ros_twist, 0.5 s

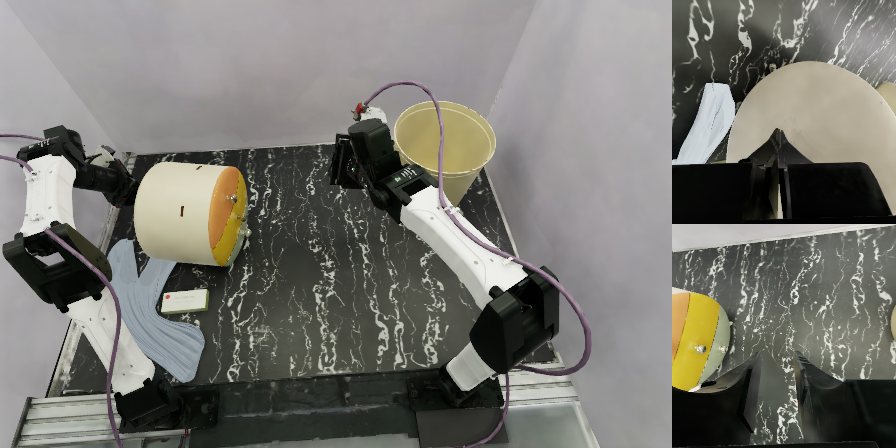R 423 -83 263, 80 31 -51, 14 -93 -33, 33. L 469 381 139, 37 -41 -83, 47 -69 55, 0. Camera -85 -47 869, 52 -3 -85, -6 -100 -1

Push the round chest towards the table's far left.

right_twist: {linear: {x: -0.002, y: 0.096, z: -0.062}, angular: {x: 0.07, y: -0.01, z: 0.22}}
right_gripper: {position: 0.015}
left_twist: {linear: {x: -0.001, y: 0.000, z: 0.000}, angular: {x: -0.01, y: 0.00, z: 0.00}}
left_gripper: {position: 0.000}
